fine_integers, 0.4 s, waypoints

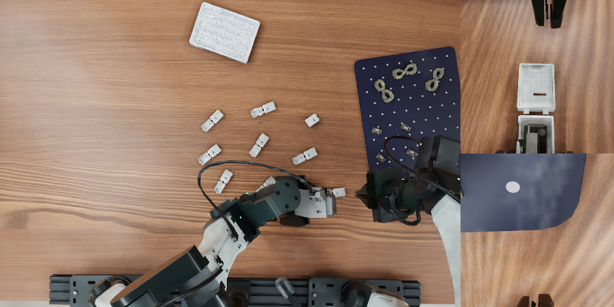R 216 -254 27, -9 37 -92, -99 -14 4, 5. L 210 -166 14, 10 -82 -56, -99 -12 1, 15. Camera 294 17 894, 0 1 -100, 2 -100 -1
21566,-25408,2662,-21614,18938,4656,497,20953,-16634,1425,17518,-15390,9204,1456

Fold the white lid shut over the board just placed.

22048,-23735,1639,-21407,18368,4891,396,20954,-16635,1426,17518,-15389,9204,512
